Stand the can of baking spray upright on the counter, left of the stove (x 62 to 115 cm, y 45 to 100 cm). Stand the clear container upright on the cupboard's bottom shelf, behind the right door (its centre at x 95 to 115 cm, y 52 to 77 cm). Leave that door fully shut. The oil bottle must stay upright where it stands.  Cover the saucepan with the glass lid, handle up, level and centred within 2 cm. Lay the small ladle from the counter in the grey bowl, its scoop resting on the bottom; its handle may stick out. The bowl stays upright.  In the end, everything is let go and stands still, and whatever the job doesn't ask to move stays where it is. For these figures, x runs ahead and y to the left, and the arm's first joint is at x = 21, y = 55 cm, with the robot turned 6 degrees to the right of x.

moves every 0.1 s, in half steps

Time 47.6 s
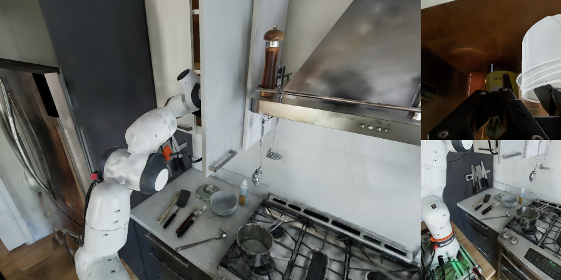C526 R520594511558569543440500580034e439588377

R436424448496494504500
R427440433498490504500
R428462419496486502500
R433486411496486502500
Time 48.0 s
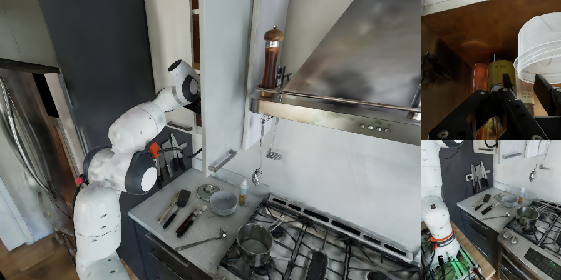C526 R511583502557569545439499579034e432583369

R453500433498488500500
R453504433498488500500
R451504431500486500500
R446500424502482498500
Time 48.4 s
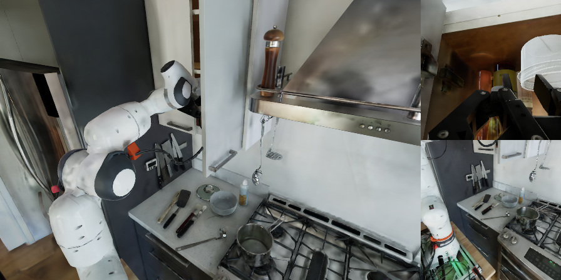C526 R505583491555569547436499577034e422578358

R458494439502486498500
R455492433502486498500
R449490431502484498500
R445490428502482498500
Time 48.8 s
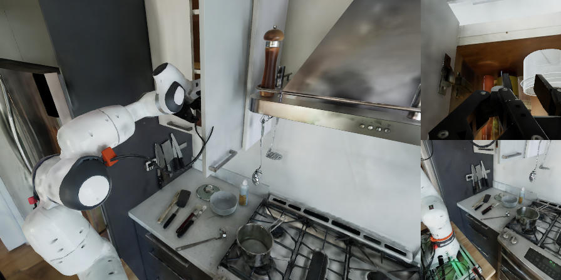C526 R500584482554569549433499575034e413577349

R454488447502484498500
R448486446504482498500
R444486446504480498500
R437486438504478498500
